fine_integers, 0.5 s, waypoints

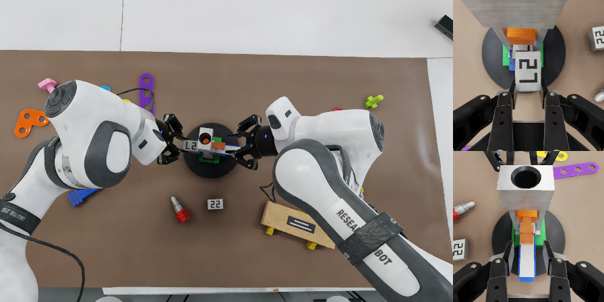R 574 -16 157, 7 67 -74, 99 -11 -1, 41. L 578 122 114, -5 -41 -91, -99 10 1, 33. Camera 459 9 765, 16 -2 -99, 0 -100 2
57440,-1621,15722,-18985,-16995,-7291,4056,57847,12221,11430,18741,-20732,3939,3302

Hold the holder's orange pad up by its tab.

57307,-1798,15805,-19010,-16992,-7289,4020,58698,11433,11953,18641,-20829,3937,27
